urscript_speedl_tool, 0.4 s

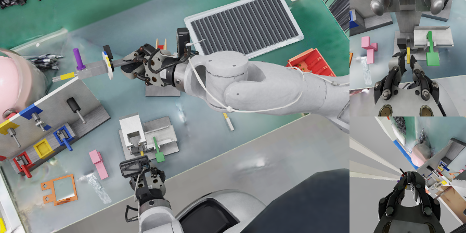R -109 619 293, -84 39 37, 8 78 -62, 7. L -84 835 84, -24 57 78, 96 0 29, 8. Camera 891, 0 97 25, 100 0 0

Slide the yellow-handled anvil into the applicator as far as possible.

speedl(in_tool([0.000, 0.000, 0.000, 0.00, 0.00, 0.00]), a=5) # right
rq_move(255) # right
speedl(in_tool([0.000, 0.000, -0.022, -0.01, 0.00, 0.00]), a=5) # left
rq_move(213) # left
